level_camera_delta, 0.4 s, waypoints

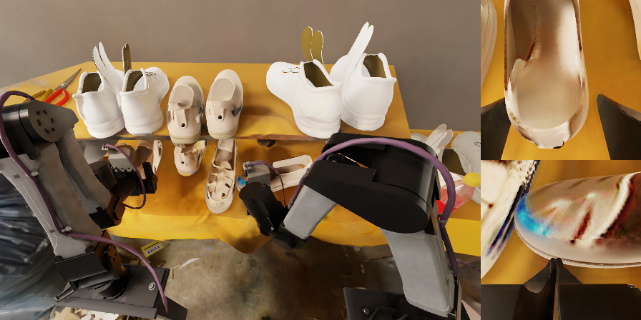R 11 590 370, -22 41 89, 97 -1 25, 0. L -354 579 434, 1 40 92, 100 0 -1, 85. Camera 609, -3 76 65, 100 4 0

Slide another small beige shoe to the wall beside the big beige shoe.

R495507554500498498500 L493501501499494500485
